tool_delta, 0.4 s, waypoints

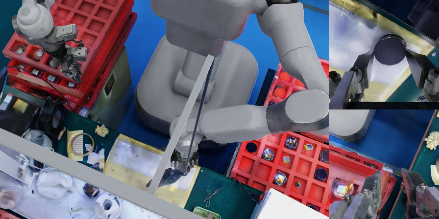R -300 1158 604, 23 97 -10, 10 -13 -99, 31. L 67 1291 309, 1 99 -12, 100 0 8, 44. Camera 1313, 0 92 38, 100 0 0

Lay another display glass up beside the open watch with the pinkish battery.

R500500500500500500501 L500499479500500500494
